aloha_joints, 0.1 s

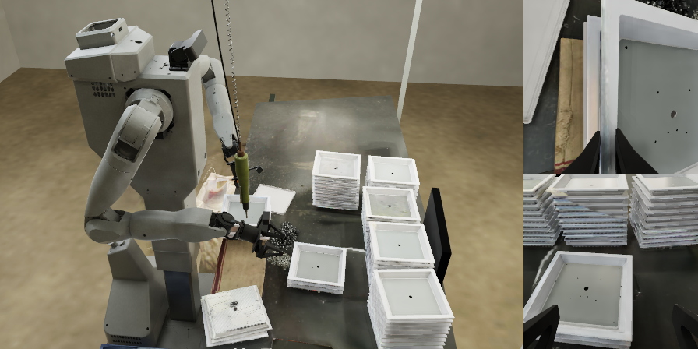R joints 30 -4 -2 125 -5 -25 0, 451 -240 209, 94 1 -34, 1 -100 -1, 89. L joints 19 74 -77 -130 105 2 -33, 280 169 106, 35 -41 -84, 3 -90 44, 12. Camera 506 -1479 1349, -8 82 -56, 100 10 0
[0.334, 1.292, -1.345, -2.268, 1.836, 0.027, -0.577, 0.13, 0.522, -0.073, -0.029, 2.188, -0.092, -0.445, -0.003, 0.99]

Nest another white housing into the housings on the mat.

[0.333, 1.282, -1.345, -2.258, 1.842, 0.026, -0.578, 0.00, 0.518, -0.073, -0.029, 2.191, -0.092, -0.451, -0.003, 0.99]
